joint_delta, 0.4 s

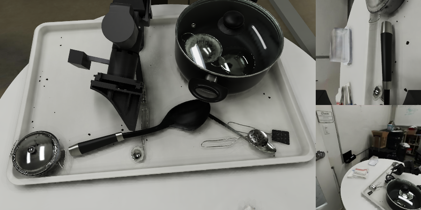R joints -7 177 128 21 6 81, 705 -55 67, 87 -20 -46, -48 -11 -87, 36. Camera 901 0 539, -45 0 -89, 0 100 -1

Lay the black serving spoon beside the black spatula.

R499535512501496495502
